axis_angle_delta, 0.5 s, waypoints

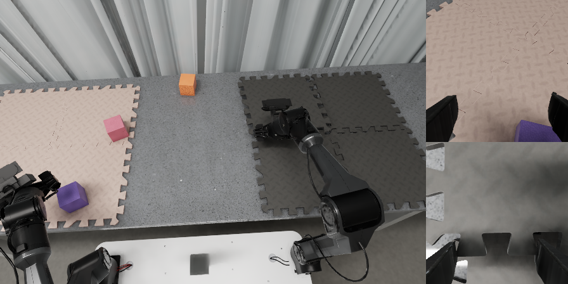R 368 -250 54, 40 5 -91, 4 -100 -4, 72. L 189 449 153, 62 47 -63, 60 -80 0, 87. Camera -104 -34 795, 52 -2 -85, -7 -100 -2

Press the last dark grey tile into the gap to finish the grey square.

right position: 1.9 -1.2 0.2; rotation: -0.49 -0.30 -0.81 3.9; gripper: 6.1
left position: 0.0 0.0 0.0; rotation: 0.54 -0.11 0.84 0.1; gripper: 8.8
